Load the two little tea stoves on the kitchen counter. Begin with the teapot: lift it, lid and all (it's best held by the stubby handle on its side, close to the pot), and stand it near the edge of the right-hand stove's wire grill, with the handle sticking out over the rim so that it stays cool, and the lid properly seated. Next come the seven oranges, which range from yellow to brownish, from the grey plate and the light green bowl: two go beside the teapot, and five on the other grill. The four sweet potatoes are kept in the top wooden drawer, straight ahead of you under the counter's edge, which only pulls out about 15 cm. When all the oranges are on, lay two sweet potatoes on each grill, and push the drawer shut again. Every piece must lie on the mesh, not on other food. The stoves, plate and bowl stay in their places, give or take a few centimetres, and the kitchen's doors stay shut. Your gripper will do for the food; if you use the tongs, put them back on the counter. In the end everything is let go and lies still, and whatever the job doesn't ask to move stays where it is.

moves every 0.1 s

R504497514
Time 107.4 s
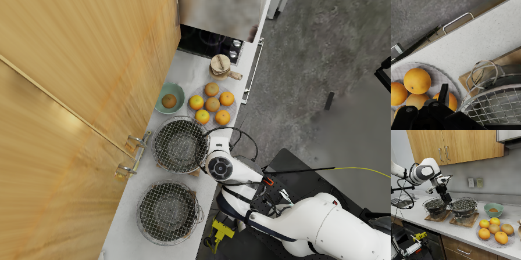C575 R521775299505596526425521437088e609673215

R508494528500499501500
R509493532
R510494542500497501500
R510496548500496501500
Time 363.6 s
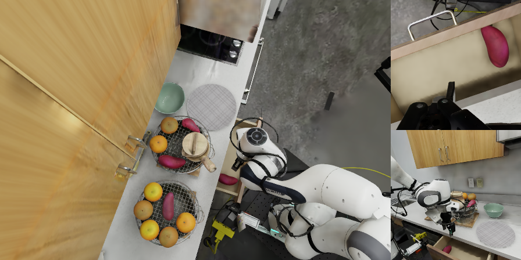C575 R551808300500600493440494420075e613672233

R499546520503487502500
R495550515504486502500
R493540509503489502500
R489541499504489501500
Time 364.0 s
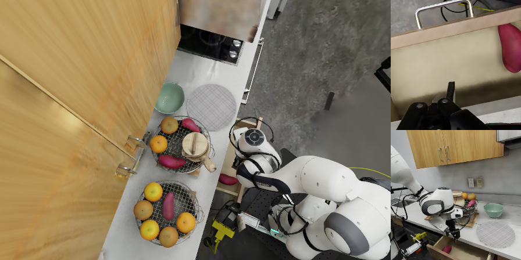C575 R551819304500600495449496414075e602671241

R486541492505489502500
R487535491505490502500
R486535484506490502500
R485534479507490502500
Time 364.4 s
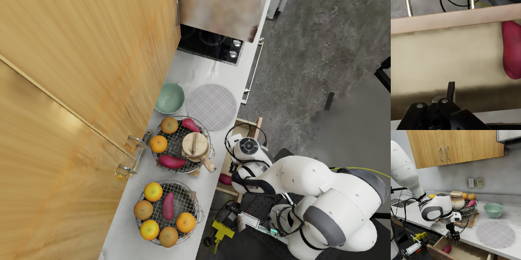C575 R547830301499600500459499409075e589673248

R483533475508491502500
R489525480506493501500
R492522483506494501500
R494518488505495501500
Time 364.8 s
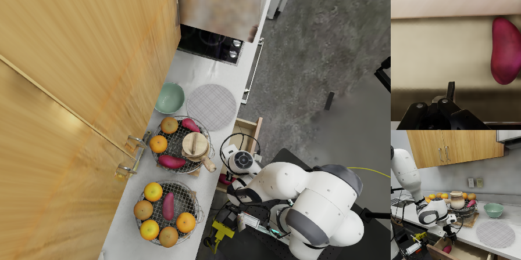C575 R542837294498600504466504406075e578676250

R495516489505496501500
R497514491505497501500
R500511495504498501500
R501510497503499501500
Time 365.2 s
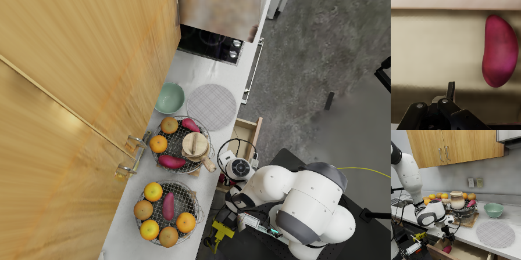C575 R539841290498600507470506405075e572678251

R502509500503500501500
R502509501503501501500
R502509501503502501500
R501510501502502501500
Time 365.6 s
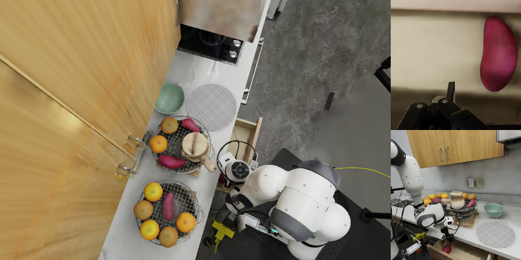C575 R539844289498600508472507404075e569680253

R501508502502502502500
R500506503502502502500
R500503504502502502500
R499501504502502501500
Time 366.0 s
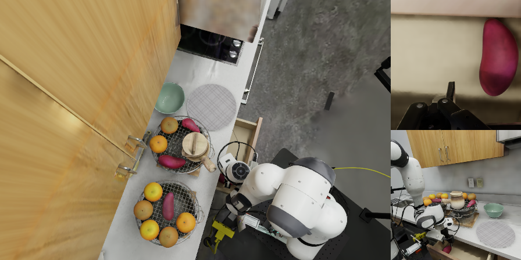C575 R540846288498600508471507404075e567681254

R498500504502502501500
R498500504502502501500
R499500503
R500500502
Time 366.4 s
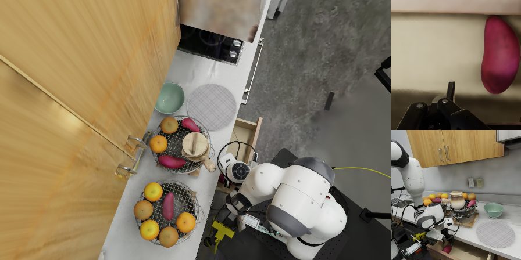C575 R539846289497600509470508405075e567681255

hold
hold
hold
hold
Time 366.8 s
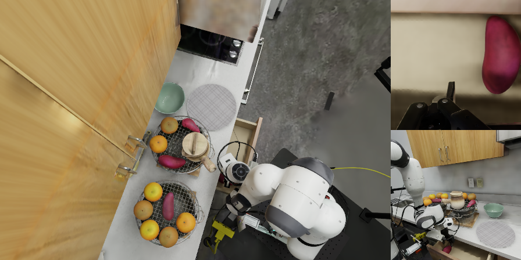C575 R539846289497600510470508405075e566681254

hold
hold
hold
R501504498495499501500
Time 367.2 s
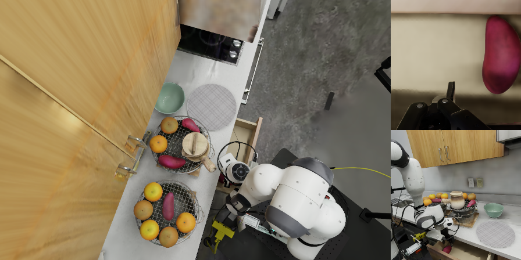C575 R539846289497600510469508405075e567681255

R502507495491499502500
R503511494487499502494
R504512495484499502494
R504513496483499502494
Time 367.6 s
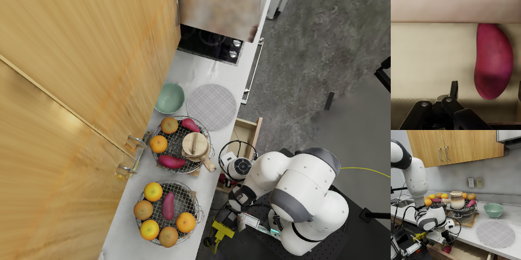C575 R540849287495600499469497405069e572683264

R502513495483498502500
R500514494484497502500
R499515493485496502500
R498517492487496502500
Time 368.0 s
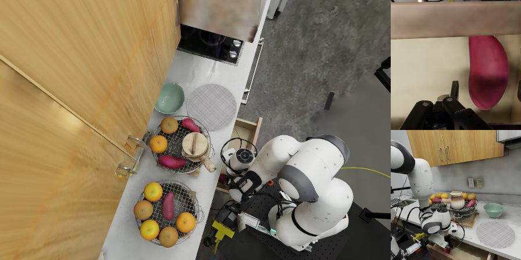C575 R541852285492599485468483407068e580686275

R498519492489496502500
R497520493492495502500
R497521493495495501500
R497519495497495501500
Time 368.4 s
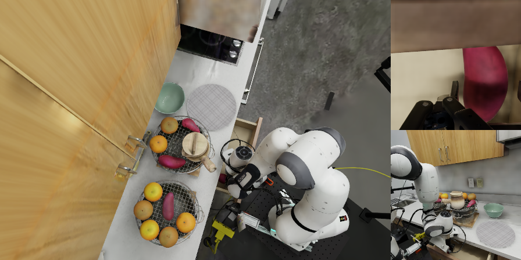C575 R541858283491597478468476408068e581691283

R498518497498496501500
R497515499500496501500
R498513500500496501500
R498508502500496501500
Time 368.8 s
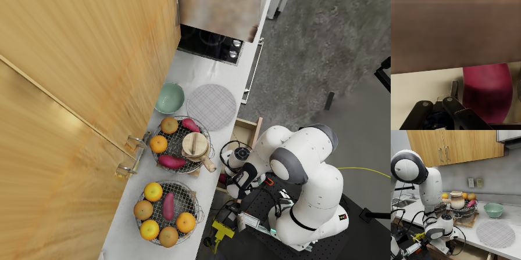C575 R541862281492597476468475409068e579695287

R498504503501496502500
R498502504501496502500
R499500503501496502500
R500500503501495501500
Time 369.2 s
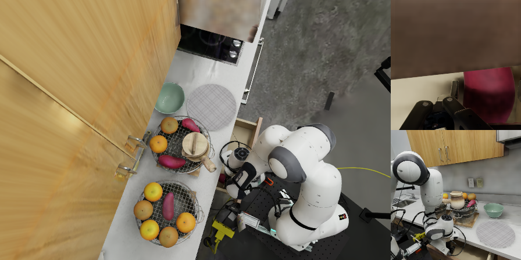C575 R540863281491597477468475409068e578696288

R500499503501495501500
R500499503501496501500
hold
R500499501500499500460
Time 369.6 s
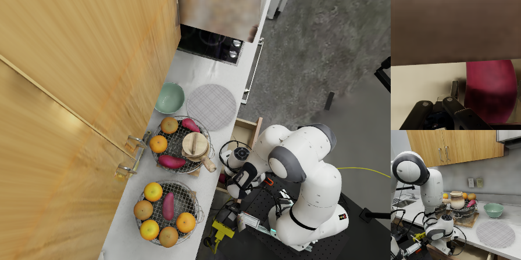C575 R540863282491597477472475407066e578696288

R500499501500500500460
R500499500500500500460
R501500500500500500460
R501500500500500500460
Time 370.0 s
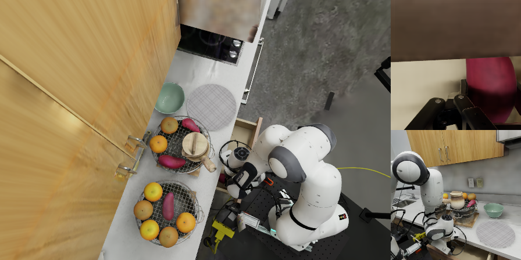C575 R540863282491597477472476407049e578696288

R501500500500500500460
R501500500500500500460
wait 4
R501492500
R501485500
R500474503500502500490
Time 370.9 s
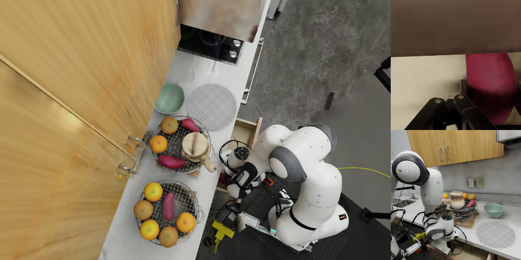C575 R539862283491597477472476407049e580696287

R501464505500503500490
R504460513500508500490
R508459520500512500490
R512465528500516500490
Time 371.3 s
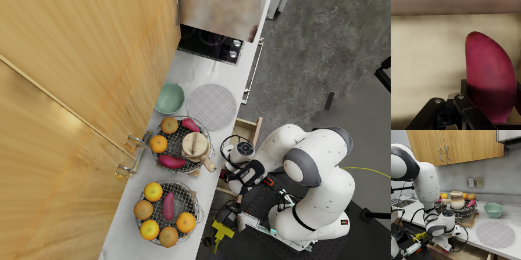C575 R538854289486597479468476409049e588690283

R515471531500518501490
R516476532499520499490
R517479530498522498490
R515480524495523494490
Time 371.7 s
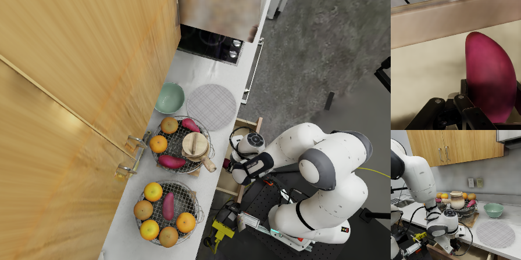C575 R544848299481597483452476416049e597686280

R511479519493525492490
R507478513491525489490
R505476509490525488490
R505473504489525488490
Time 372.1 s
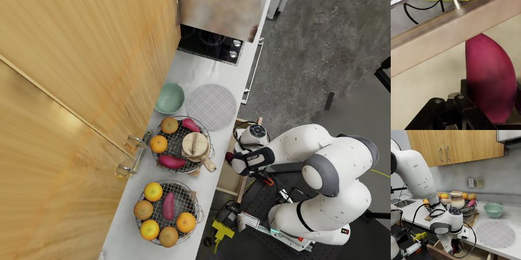C575 R548844305485597479433475431049e597683275

R504471501488525488490
R504462494489524489490
R503454489490522491490
R502441478496513496490
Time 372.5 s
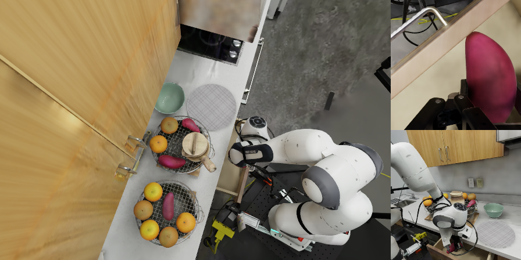C575 R550836305487595472418474449049e594678264

R503431471503504500490
R505424466507498501490
R510421464509495500490
R507426464508496499490
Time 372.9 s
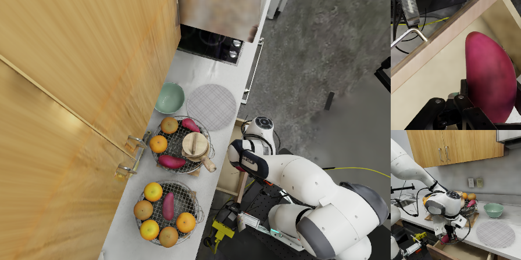C575 R550817297485595472418472449049e586673234

R501430465508498499490
R489437457505499500490e502533373
R480444449503500501490
R470450443
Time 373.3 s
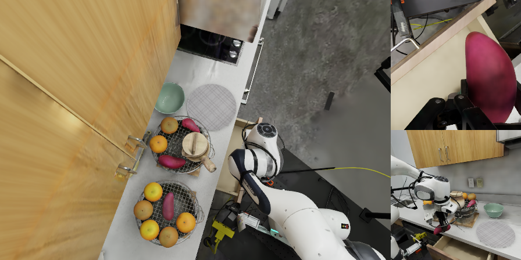C575 R547799287487596476420476445049e585678202

R465453440502503501490
R459455441502503501490
R455456442501503501490
R449456447500503502490
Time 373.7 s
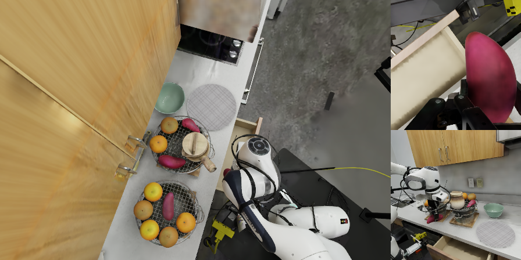C575 R536787273488597478420478444049e591688183

R443455452499503502490
R438454459498503502490
R435453464497502501490e502496505
R436460471497502500490e495489513
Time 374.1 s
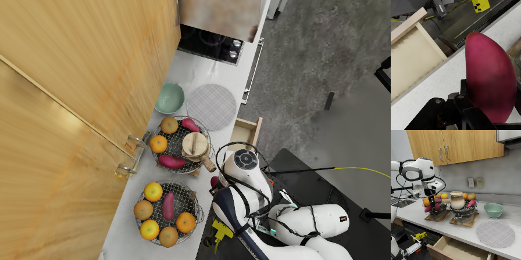C575 R521773265486597482420479445049e595692178

R439467475496502500490
R447477478495502500490
R447487481495503499490
R445494485496504499490
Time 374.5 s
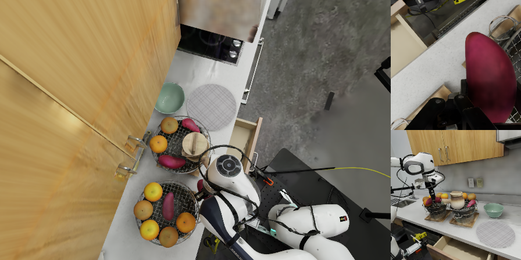C575 R508767262487598483419480445049e593689181

R451498488497504500490
R450505489498504500490
R450510489499504501490
R458509489498504501490
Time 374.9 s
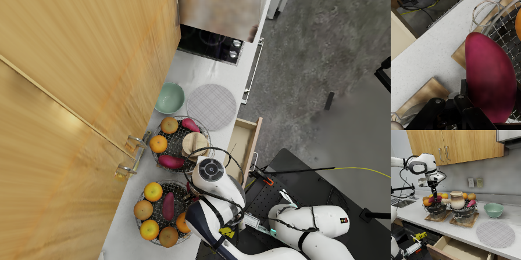C575 R497768262488598486417483447049e588687185

R465515488497503501490e486491517
R471518489497503502490e489491516
R475519489497503502490
R479519488496503502490
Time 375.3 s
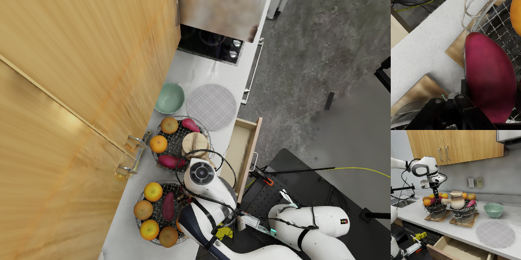C575 R492773262488599488417484447049e586685188

R484518488496503502490
R486517489496503502490
R489516489496502502490
R490515490496502502490
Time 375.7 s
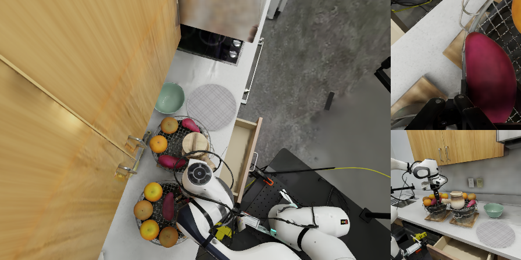C575 R491777261488599487417483447049e584684189

R490515489496502502490
R490515490497502502490
R490514490497502502490
R490511490497502502490
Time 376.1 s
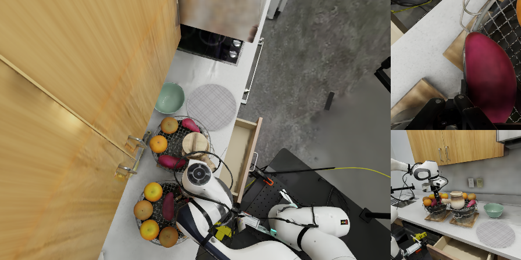C575 R491779261489599487416484448049e584684190

R491508490497502502490
R491506490497502502490
R491505490497502502490
R490505489497501502490
R490505489497501502490
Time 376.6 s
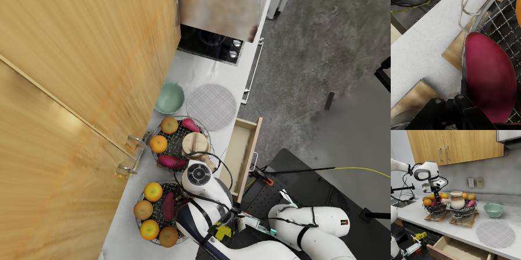C575 R490780260488598486416483448049e583684190

R492504491497501502490
R495502495
R497500498
hold
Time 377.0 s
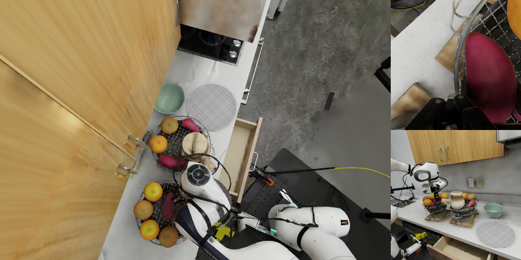C575 R489781259486598485416480449049e583684191

hold
hold
hold
hold
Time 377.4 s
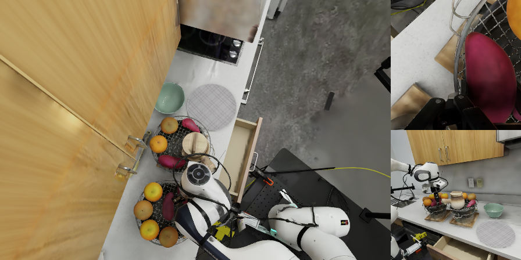C575 R489781259486598484416480450049e583684191

R500499500500500500514
R500499499500500500513
R500499499500500500513
R500499499500500500507
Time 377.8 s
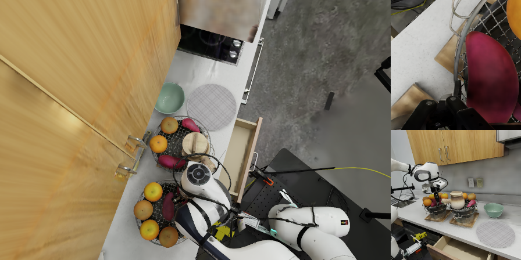C575 R489781259486598484416480450062e583684191

R500499500
R500499500
R500499499
R500499500
R500499500
R500500500
hold
R502488501
R504476503
R510466504
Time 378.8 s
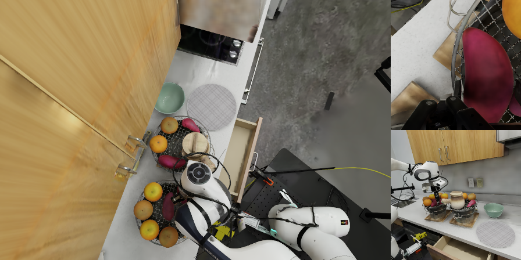C575 R488778260485598484416479450062e584684191

R518461504500499499500
R532464504501497499500
R543470504502495499500
R540480503502494499500
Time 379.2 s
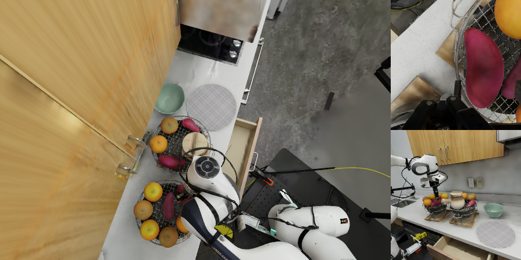C575 R492767261482597483417476450062e588685188

R547487504502493500500e528510481
R553492505502492500500
R559492507502491501500
R548495504502493500500
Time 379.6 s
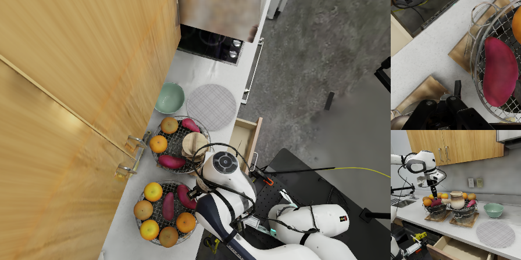C575 R503763263480596483420474446062e594687184

R549498505502492500491
R551500506502491500491
R558501508501490501493
R547502506501492501500
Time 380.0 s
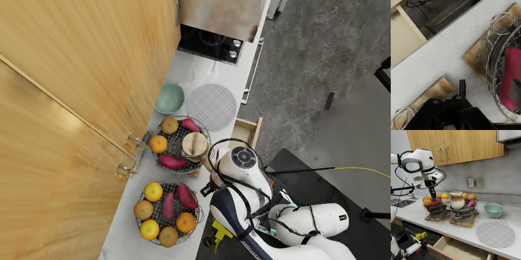C575 R513761266479596482423473442053e598689181

R547506507501492501492
R549509508501491501492e521507493
R554512511501490501493e521506494
R544510506500491501500
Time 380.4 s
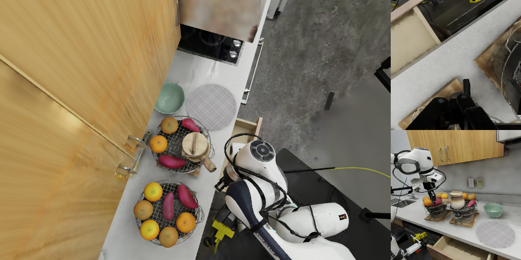C575 R525762270477596482427471438045e602690179

R542514508500491501491
R542519510500490501491
R547523514500489501492
R538519511500491501500
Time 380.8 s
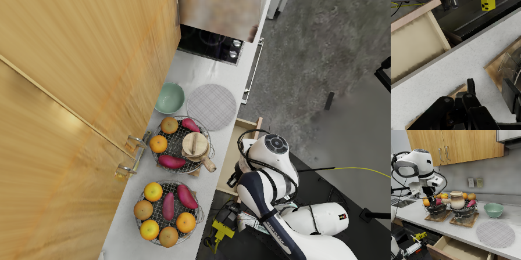C575 R535766273476595479433468433036e604690180

R537522516501492502492
R536525520501491502491
R539530525501491502492
R532526519501492501500
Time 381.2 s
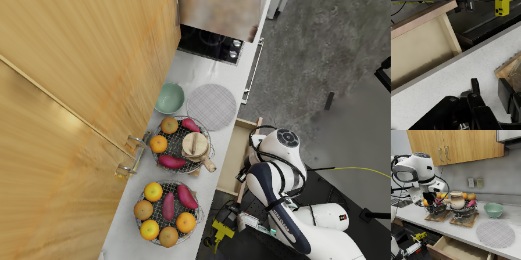C575 R544771278474594478438466429027e604688182

R531528520500492501492
R531531521500491501492
R535535525500491501493
R529529519500492501500
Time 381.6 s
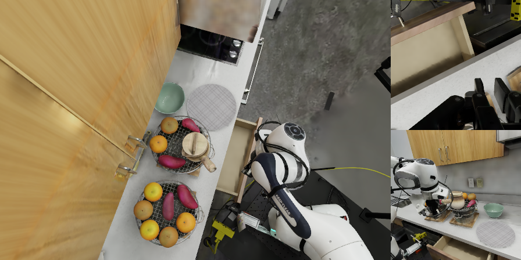C575 R551778284473593477442465426019e602684188

R528531519499492501491
R528533521500491501491
R531537524500490501491
R526530517500492501500
